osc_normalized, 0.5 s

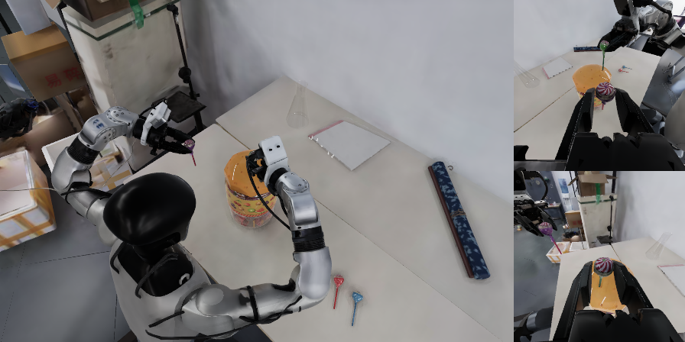R 319 55 302, 25 94 -25, 96 -27 -5, 26. L 229 190 310, 53 -78 -32, -82 -57 1, 26. Camera -94 -339 947, 46 43 -78, 69 -73 0

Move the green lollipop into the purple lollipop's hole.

[0.003, -0.002, -0.010, 0.000, 0.000, 0.000, 1.00, 0.000, 0.000, 0.000, 0.000, 0.000, 0.000, 1.00]
